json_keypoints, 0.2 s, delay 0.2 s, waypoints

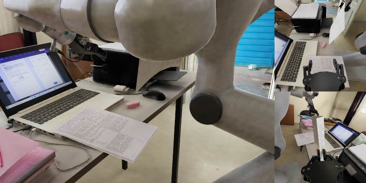R 199 -204 232, 37 92 -12, 89 -31 32, 9. L 307 241 265, 16 -81 -56, -98 -19 -1, 71. Camera -229 812 443, 51 -78 -36, -84 -55 0
{"right": {"points": [155.1, -314.4, 245.7, 186.1, -199.1, 227.1, 211.9, -208.1, 236.4]}, "left": {"points": [287.5, 337.7, 332.2, 262.7, 231.8, 264.2, 351.7, 249.2, 265.1]}}

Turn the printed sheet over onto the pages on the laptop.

{"right": {"points": [214.5, -281.3, 260.0, 222.8, -162.0, 246.2, 242.4, -164.7, 249.1]}, "left": {"points": [291.8, 318.2, 338.1, 253.6, 217.1, 268.9, 344.0, 223.6, 268.9]}}
